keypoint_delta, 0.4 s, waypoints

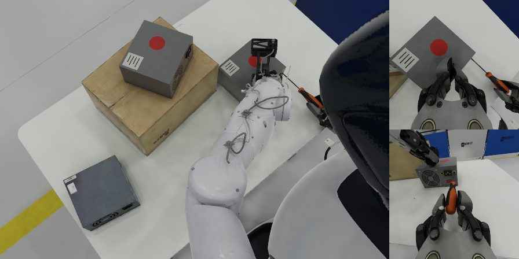R 356 1024 480, -69 1 73, 72 10 68, 24. L 209 976 551, 16 67 72, 99 -13 -11, 0. Camera 1082, 0 93 36, 100 0 0

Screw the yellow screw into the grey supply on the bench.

R501498501521515519480481480 L500502499499502498499502498
